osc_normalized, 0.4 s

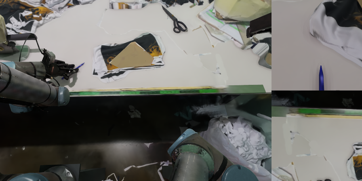R 373 -354 420, 49 0 -87, 0 100 0, 88. L 536 296 16, 48 -52 -71, -73 -68 0, 32. Camera 74 -3 733, 41 -2 -91, -4 -100 1

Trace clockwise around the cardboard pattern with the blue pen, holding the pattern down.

[0.000, 0.000, 0.000, 0.000, 0.000, 0.000, -1.00, 0.000, 0.009, -0.022, 0.000, 0.000, 0.000, 0.34]
